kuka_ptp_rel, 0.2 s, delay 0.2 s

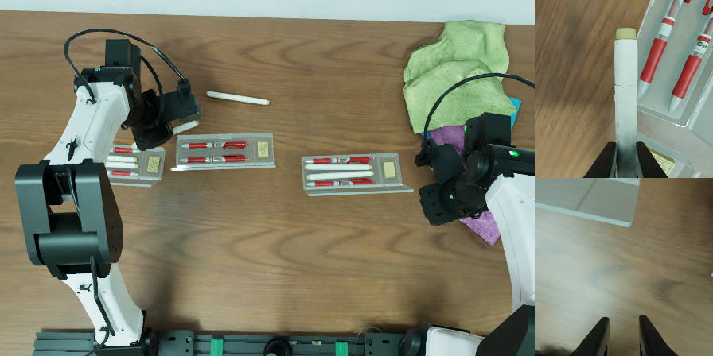R joints -8 85 62 -66 -4 -24, 250 -274 132, 4 6 -100, 27 -96 -5, 17. L joints 2 117 87 -53 14 71, 416 235 83, 15 -22 -96, -92 -39 -6, 12. Camera 37 40 930, 32 -2 -95, 1 -100 2

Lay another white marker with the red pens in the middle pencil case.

R: PTP_REL {A1 0.44, A2 0.03, A3 -0.43, A4 0.42, A5 -0.30, A6 -0.22}
R: GRIP(15.5)
L: PTP_REL {A1 -3.37, A2 1.70, A3 0.21, A4 0.80, A5 0.16, A6 0.92}
L: GRIP(0.0)
